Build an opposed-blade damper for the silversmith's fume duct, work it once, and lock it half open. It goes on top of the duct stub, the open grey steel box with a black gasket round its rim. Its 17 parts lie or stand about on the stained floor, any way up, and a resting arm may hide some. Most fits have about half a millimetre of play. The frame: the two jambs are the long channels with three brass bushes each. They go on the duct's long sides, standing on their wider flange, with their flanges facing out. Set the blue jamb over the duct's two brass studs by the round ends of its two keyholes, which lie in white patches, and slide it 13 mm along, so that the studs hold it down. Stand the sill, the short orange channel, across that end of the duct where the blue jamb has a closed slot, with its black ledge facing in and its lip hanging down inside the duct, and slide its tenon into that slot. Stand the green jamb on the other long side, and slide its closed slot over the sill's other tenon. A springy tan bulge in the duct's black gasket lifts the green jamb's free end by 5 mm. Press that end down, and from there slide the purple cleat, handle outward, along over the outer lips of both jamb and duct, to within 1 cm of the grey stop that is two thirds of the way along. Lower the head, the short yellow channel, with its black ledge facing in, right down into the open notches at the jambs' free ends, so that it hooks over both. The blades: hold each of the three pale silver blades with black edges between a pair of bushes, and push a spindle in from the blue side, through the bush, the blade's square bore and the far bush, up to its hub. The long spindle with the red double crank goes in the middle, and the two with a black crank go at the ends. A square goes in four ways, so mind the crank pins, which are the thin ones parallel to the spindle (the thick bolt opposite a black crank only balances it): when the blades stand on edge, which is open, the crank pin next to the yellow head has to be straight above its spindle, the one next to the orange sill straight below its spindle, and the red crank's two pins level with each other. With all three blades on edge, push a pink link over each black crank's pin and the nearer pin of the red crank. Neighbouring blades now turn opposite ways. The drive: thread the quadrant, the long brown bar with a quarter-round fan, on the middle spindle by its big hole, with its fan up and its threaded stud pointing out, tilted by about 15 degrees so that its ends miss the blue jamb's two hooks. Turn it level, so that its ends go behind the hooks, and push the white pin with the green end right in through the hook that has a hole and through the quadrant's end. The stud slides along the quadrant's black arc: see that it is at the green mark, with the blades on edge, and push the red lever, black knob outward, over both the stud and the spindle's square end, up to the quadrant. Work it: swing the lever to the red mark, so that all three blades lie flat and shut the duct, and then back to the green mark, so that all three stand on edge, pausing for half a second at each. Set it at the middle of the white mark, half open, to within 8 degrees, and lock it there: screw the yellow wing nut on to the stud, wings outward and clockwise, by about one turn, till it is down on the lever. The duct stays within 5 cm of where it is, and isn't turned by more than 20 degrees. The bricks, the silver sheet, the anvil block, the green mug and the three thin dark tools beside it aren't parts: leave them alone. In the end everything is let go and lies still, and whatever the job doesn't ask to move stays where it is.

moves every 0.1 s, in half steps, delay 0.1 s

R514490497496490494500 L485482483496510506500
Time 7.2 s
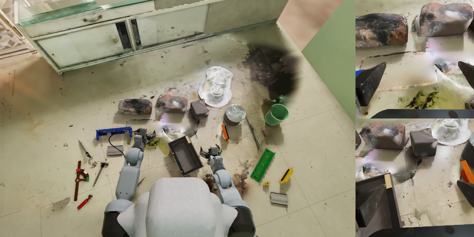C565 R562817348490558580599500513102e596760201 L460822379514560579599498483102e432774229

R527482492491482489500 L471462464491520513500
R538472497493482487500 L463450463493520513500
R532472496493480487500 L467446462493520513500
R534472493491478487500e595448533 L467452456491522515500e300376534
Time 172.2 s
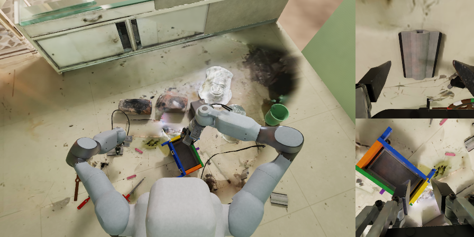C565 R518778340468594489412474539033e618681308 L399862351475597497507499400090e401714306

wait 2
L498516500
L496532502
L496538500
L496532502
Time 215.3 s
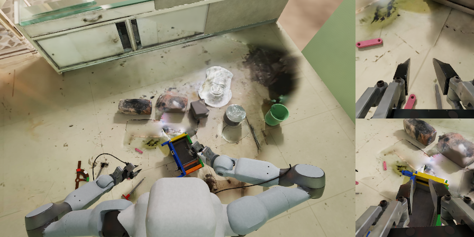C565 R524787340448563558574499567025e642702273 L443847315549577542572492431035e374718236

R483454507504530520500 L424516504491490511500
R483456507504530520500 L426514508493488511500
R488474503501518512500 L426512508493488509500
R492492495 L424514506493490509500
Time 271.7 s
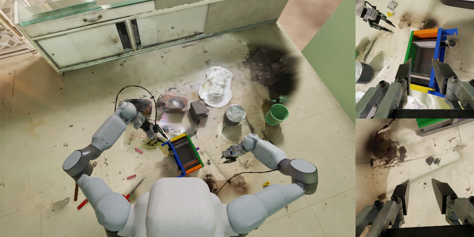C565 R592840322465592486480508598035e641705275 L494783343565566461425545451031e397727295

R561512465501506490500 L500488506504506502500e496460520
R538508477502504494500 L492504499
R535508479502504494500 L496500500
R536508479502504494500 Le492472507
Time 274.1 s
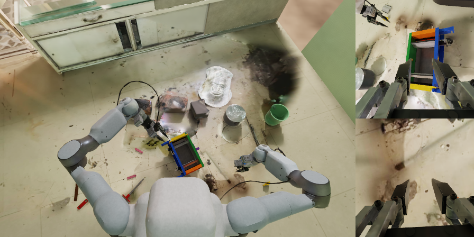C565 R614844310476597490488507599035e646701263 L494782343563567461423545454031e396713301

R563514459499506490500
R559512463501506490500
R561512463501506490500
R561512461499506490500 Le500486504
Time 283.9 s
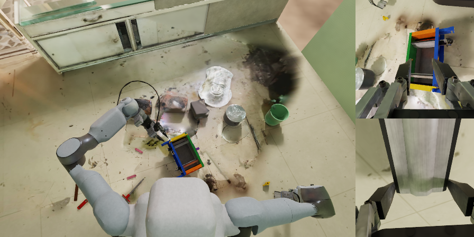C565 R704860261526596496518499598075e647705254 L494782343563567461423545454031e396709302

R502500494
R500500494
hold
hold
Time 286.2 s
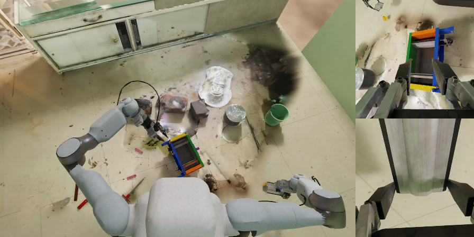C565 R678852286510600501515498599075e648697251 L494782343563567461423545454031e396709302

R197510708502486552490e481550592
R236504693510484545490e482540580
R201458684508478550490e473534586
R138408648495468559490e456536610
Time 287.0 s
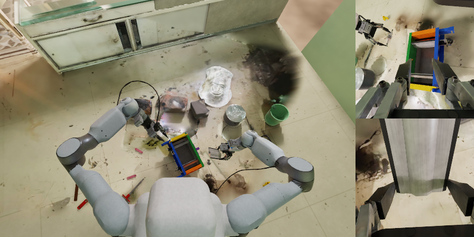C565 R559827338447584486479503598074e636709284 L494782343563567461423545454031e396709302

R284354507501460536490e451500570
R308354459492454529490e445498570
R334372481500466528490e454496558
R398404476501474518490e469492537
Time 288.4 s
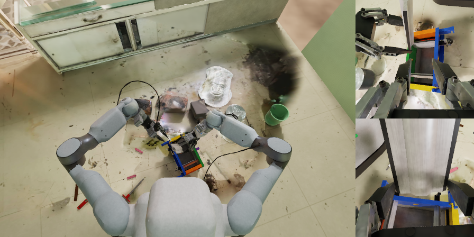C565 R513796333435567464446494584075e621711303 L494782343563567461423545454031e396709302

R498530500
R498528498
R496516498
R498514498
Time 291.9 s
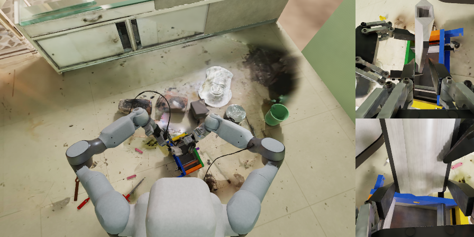C565 R512806333435567464446494584075e618715304 L507797335563566460424545454021e400720303

L506502498e504512498
L504500500e504510498
L504500498
hold
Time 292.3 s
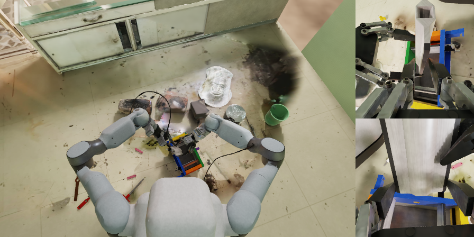C565 R512806333435567464446494584075e618715304 L507797335563566460424546454021e400721302

L502502500500500500478
L502500500500500500478
L502500500500500500487
L502500500500500500496
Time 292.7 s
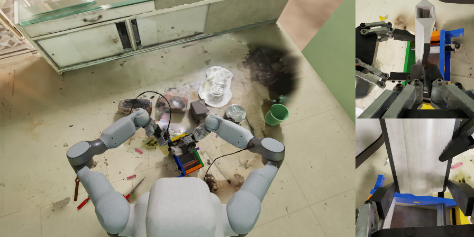C565 R512806333435567464446494584075e618715304 L507797335563566460424545454005e400721302

L500500500500500500495
L500500500500500500495
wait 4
R500500500500500500516
R500500500500500500516
R500502500500500500514
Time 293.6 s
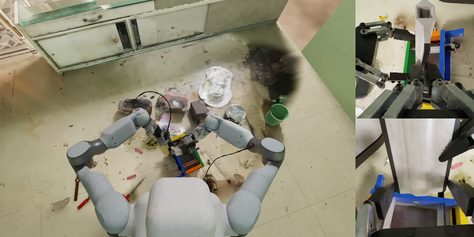C565 R512806333435567464446494584086e618715304 L507797335563567460424545454005e400721302

hold
R506496504
R513490507
R527474516
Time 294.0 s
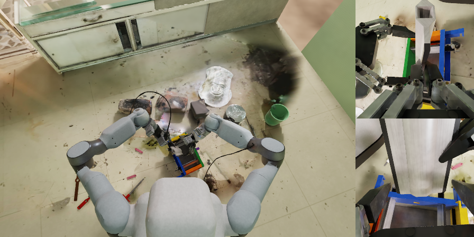C565 R513806333435567463446494584090e618715304 L507797335563567460424545454005e400721302

R538462523
R545454531
R546454530
R530472522
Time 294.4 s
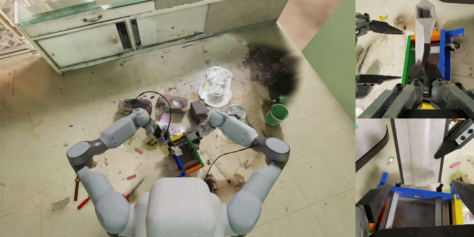C565 R520797337435567463446494584090e621712303 L507797335563567460424545454005e400721302

R513490511
hold
hold
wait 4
R506498500493510509460 L502502500488490495495
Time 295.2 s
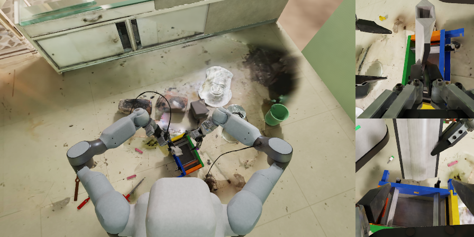C565 R522796338435567464446494584090e623711301 L507797335563567460424545454005e400721302

R512498497485518519460 L502506498477482490495
R522508496484522521460 L496516498473478490495
R518508497484524521460 L492518499473478490495
R516504499486524523472 L492516499473476488495e496536474
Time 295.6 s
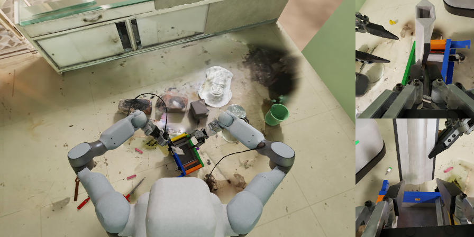C565 R524795338421552467459496591037e626714296 L509797334574554459435542437005e400725300

R518504497486522523484 L492518499473476488495e496540470
R518504497484522521500 L494516498471476488495
R518504497484522521500 L496514500471478490495
R520506496484522523500 L494516498473478490495
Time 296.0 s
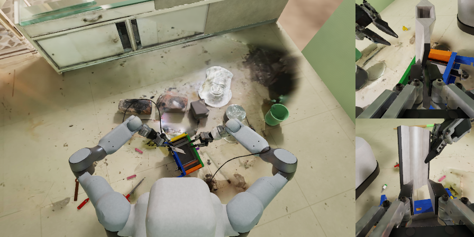C565 R527794337409534476474500597021e629719289 L509798334585538463450533420005e399731295

R520506494484522523500 L494516498473478488495
R520508494484522521500 L494516498471476488495e497538464
R520506494484522521500 L494516498473478490495e497540462
R518506495484520521500 L496514496473478488495
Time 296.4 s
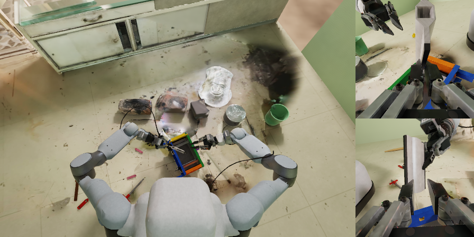C565 R530794337402516488489508599021e631724283 L509800334593524471466520408005e399737290

R517506493483520519500 L496514498473478488495
R516506495485518517500 L494516496471478490495
R515506493487516517500 L496516498471478490495
R508506497495508508500e498528474 L496516496473478488495e499530458
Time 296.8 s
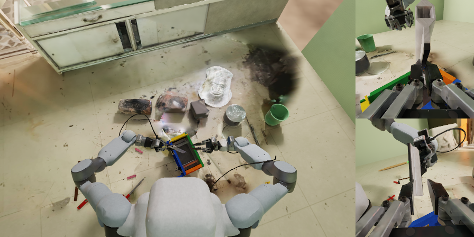C565 R533793337400501500501517598021e632729278 L509801334598511482481504402005e398742283

R502506496e498522480 L496516496473478488495e498532454
R498496504 L498514496471476488495
L500512496471478488495
R498504496 L499508492483488493495
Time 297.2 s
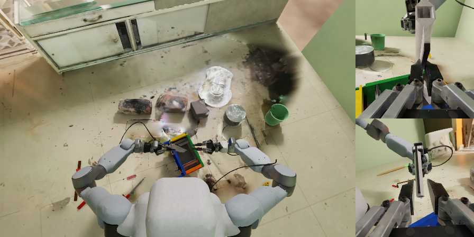C565 R534794336400501501501518598021e632731276 L509803334600499497497485401005e398746277

R498502498 L498506494
hold
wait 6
R474500500
R446500500
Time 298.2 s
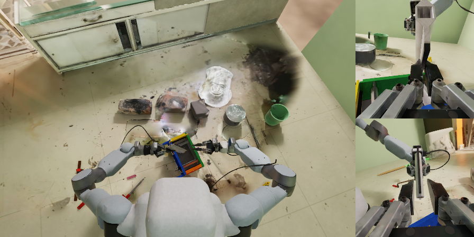C565 R532794337400502502502518598021e631732276 L508804334600499499499483401005e398747275

R433498495
R443498494498498498500
R460498497
R466496499e493516492
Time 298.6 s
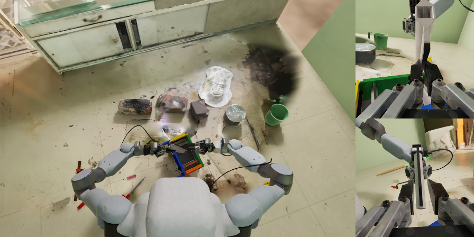C565 R521794336400502501501519598021e629734277 L508804334600499499499483401005e398747275

R472500498e493520488
R476496502
R484496503
R484498501
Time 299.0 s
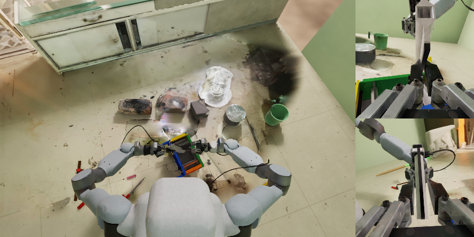C565 R516794336400502501501519598021e628736277 L508804334600499499499483401005e398747275

R484500501
R484500499
R486500499e495512492
R490500499e497514490
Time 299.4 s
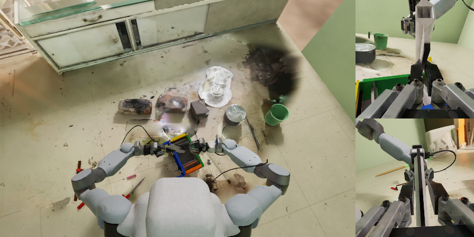C565 R513795336400503500501519598021e627737277 L508804334600499499499483401005e398747275

R494496500
hold
hold
hold
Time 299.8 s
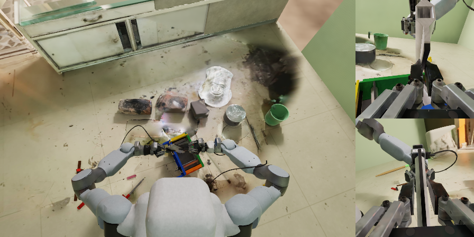C565 R513794336400502500501519598021e627738276 L508804334600499499499483401005e398747275

R500500502500502500479
R500500502500502500479
R502500500500500500487
R502500500500500500495
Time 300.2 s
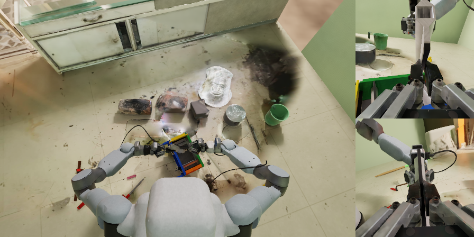C565 R512794336400502501501519598005e627738276 L508804334600499499499483401005e398747275

R502500500500500500495
R502500500500500500495
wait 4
L500500500500500500516
L500500500500500500516
L500502500500500500513
R496498500
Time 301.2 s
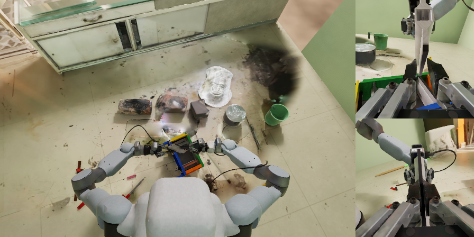C565 R513794336400502501502519598005e627738276 L508804334600499499499484401019e398747275

R496498500 L492502499
R496498500 L484500499
L466502501
L456502501e490502481
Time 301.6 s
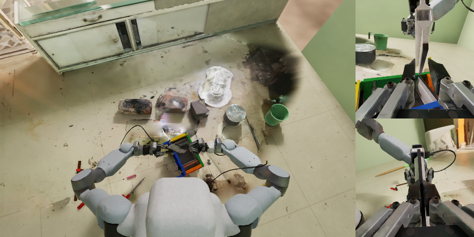C565 R513794336400502501501519598005e627738276 L505803334600498499498484401019e397747274

L458504501e492502481
L466504501
L474504500
L478504500
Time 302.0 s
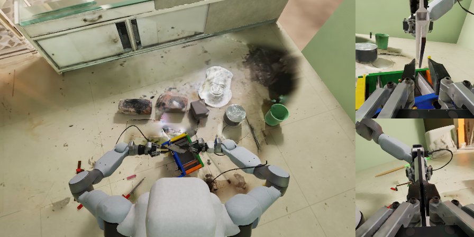C565 R513794336400502501501519598005e627738276 L498804334600498499499484401019e396747272

L482502497
L482502497
L484502499
L484502499
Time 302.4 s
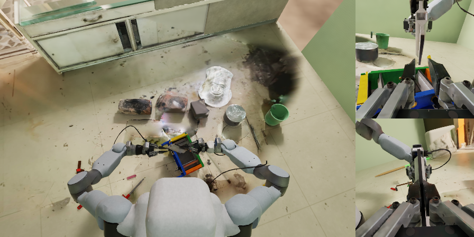C565 R513794336400502501501519598005e627738276 L495804334600498499499483401019e395746272

L486502499
L492502499
L496502498
hold
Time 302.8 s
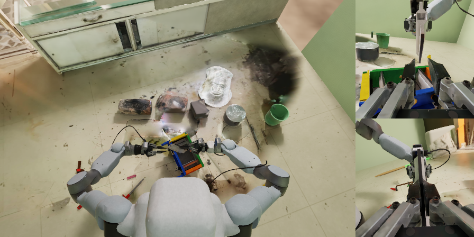C565 R513794336400502501501519598005e627738276 L493804334600499499499483401019e394746271

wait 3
L500504498e498498500
L502510500496498504500e496494500
L504518500493496509500e490488501
L506524498489494513500e484480503
L507536491487494517500e480474504
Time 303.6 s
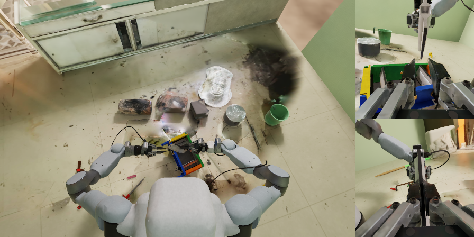C565 R513794336400502501501519598005e627738276 L494807335600504503503479402019e393743271

L505548486486492521500e478470504
L498560480482488525500e476466504
L488572471480488530500e474460502
L477582458480486532500e474458500
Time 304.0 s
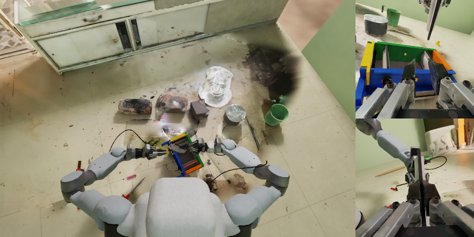C565 R513794336400502501501519598005e627738276 L492820332597523510517469407019e388736272

L464590449481484536500e472454498
L449598432479484540500e471452494
L434596423481484544500e471450492
L417594412483484545500e473450488
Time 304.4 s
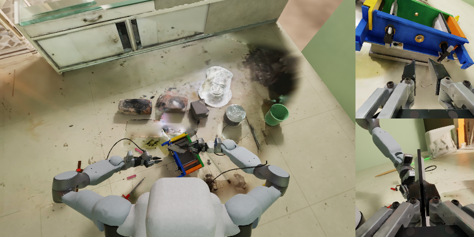C565 R513794336400502501501519598005e627738276 L481840322584552518540465415019e382727270

L404586401483484545500e473450486
L395576392483484545500e477452484
L389562386485486545500e477452482
L389546382487488545500e481454481
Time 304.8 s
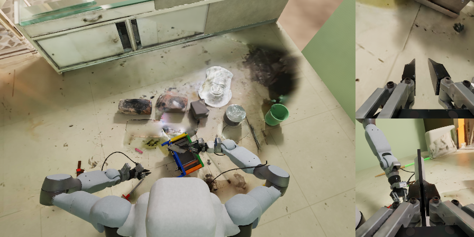C565 R513794336400502501501519598005e627738276 L458858303559578520561474425019e377718267

L391532384489488543500e482458479
L401516387491490539500e484462479
L410506395493494535500e486466479
L423496408494494531500e488470481
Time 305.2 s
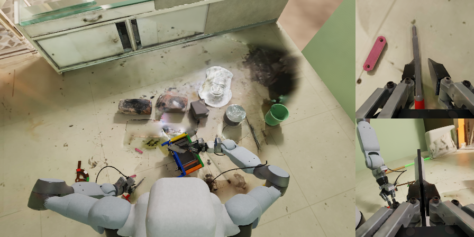C565 R513794336400502501501519598005e627738276 L435863281531593519572490431019e374710263

L436492421494494525500e491476483
L451488436495496518500e493480487
L464490455497498514500e495486490
L482494471499500508500e498492494
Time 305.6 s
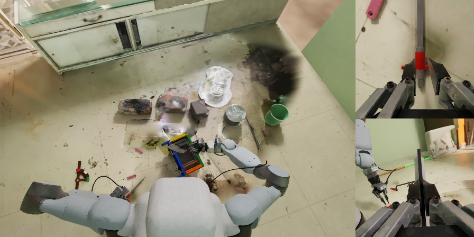C565 R513794336400502501501519598005e627738276 L423861268516597516575499434019e372706260

L495496490e500498498
hold
hold
hold
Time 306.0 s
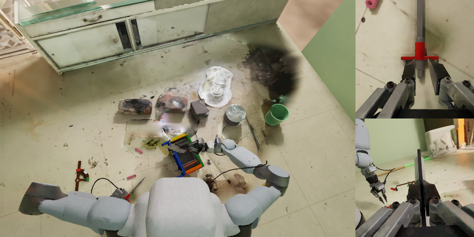C565 R513794336400502501501519598005e627738276 L422861267515597516575500434019e372705260

hold
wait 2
L502506502500500500516
L502512502500500500516
L502516502498500500511
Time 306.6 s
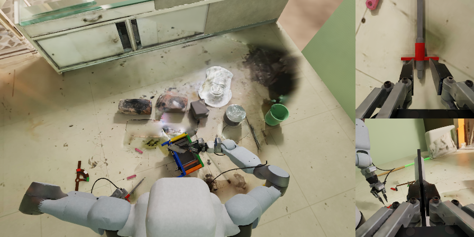C565 R513794336400502501501519598005e627738276 L423862267515597517575500434032e372706260

L500516502
L502516502
L502514500
L500514502
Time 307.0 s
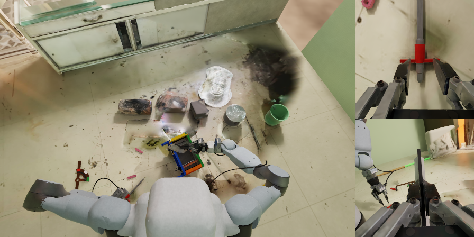C565 R513794336400502501501519598005e627738276 L423865267515598516575499434034e373708263

L500516504
L502516504
L502516502
L500512502
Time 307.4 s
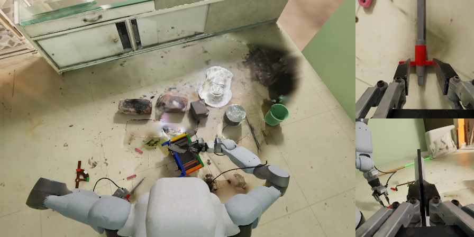C565 R513794336400502501501519598005e627738276 L423867268515598516575499434034e374711265

L500512502
L502514502
L504516502
L502512502
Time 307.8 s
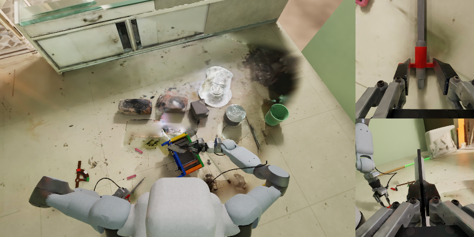C565 R513794336400502501501519598005e627738276 L423870268515598516575499434034e375713266

L500512504
L502514504
L502512502
L502512502
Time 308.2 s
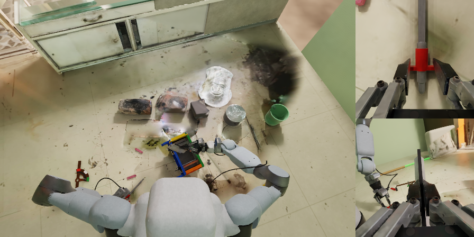C565 R513794336400502501501519598005e627738276 L424872269515598516575499434034e376715268

L502516502
L502512502
L500506500
hold
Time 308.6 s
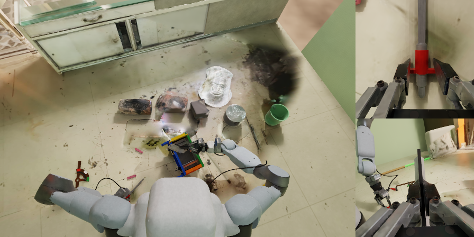C565 R513794336400502501501519598005e627738276 L424873269515598516575499434034e377716269

hold
hold
L502500502500500500473
L502500500500500500473
L500500500500500500481
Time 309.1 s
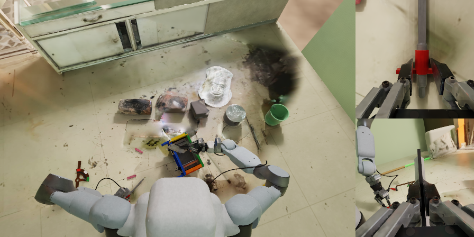C565 R513794336400502501501519598005e627738276 L424874269515598516575499434019e377717269

L500500500500500500489
L500500500500500500489
L500500500500500500489
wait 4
L500490500
L500480500
L500460502
